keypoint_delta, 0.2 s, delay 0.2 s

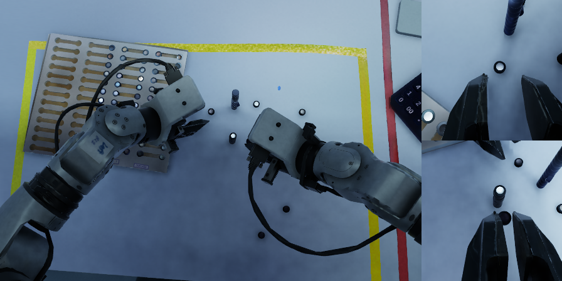R 48 634 118, -63 70 34, 47 0 88, 9. L -35 664 169, 65 70 31, 45 -2 -89, 24. Camera 689, -3 98 19, 100 3 0

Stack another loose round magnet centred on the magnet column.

R498498498501496511492497494 L500498502503499497500499505
